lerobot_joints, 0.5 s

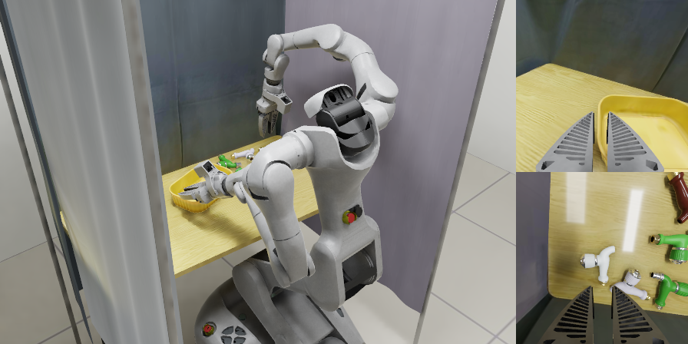R joints 45 -28 -149 -58 -34 59 9, 618 -308 111, 16 0 -99, -6 100 -1, 32. L joints 94 -4 20 -142 -16 53 44, 506 164 90, 84 19 -51, 27 -96 9, 22. Camera -848 954 1235, 63 -53 -56, -64 -77 0
{"right_j1.pos": 45.5, "right_j2.pos": -27.9, "right_j3.pos": -149.4, "right_j4.pos": -57.9, "right_j5.pos": -33.9, "right_j6.pos": 58.8, "right_j7.pos": 9.2, "right_grip.pos": 27, "left_j1.pos": 94.0, "left_j2.pos": -4.0, "left_j3.pos": 20.0, "left_j4.pos": -141.8, "left_j5.pos": -15.8, "left_j6.pos": 52.7, "left_j7.pos": 43.8, "left_grip.pos": 19}

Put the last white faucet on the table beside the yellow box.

{"right_j1.pos": 45.7, "right_j2.pos": -27.9, "right_j3.pos": -149.1, "right_j4.pos": -57.9, "right_j5.pos": -33.3, "right_j6.pos": 59.0, "right_j7.pos": 9.3, "right_grip.pos": 27, "left_j1.pos": 97.1, "left_j2.pos": -3.7, "left_j3.pos": 23.2, "left_j4.pos": -145.3, "left_j5.pos": -11.1, "left_j6.pos": 51.1, "left_j7.pos": 43.6, "left_grip.pos": 20}
